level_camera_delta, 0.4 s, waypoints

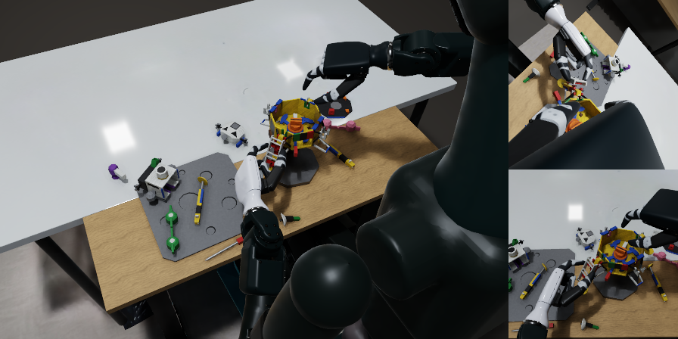R 121 597 691, -70 69 -21, -68 -55 49, 29, tips -30 56 214, -22 101 207, -28 67 143, -46 80 131, -69 89 130. L 49 721 647, 49 -7 87, -87 4 49, 31, tips 7 67 219, 1 118 214, 16 73 153, 34 84 140, 58 94 142. Camera 901, 0 78 63, 100 0 0

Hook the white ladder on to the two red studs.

R566541527556497489497t500500500 L499499500501499501469t500500500
